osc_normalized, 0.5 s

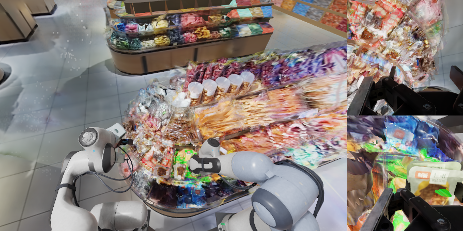R 316 -84 150, -8 18 -98, -41 89 20, 68. L 344 367 443, 45 -1 -89, -3 100 -3, 88. Camera -94 57 1214, 65 2 -76, 4 -100 0

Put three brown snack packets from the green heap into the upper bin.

[0.003, -0.005, -0.007, 0.003, -0.004, -0.001, -0.55, 0.000, 0.000, 0.000, 0.000, 0.000, 0.000, -1.00]
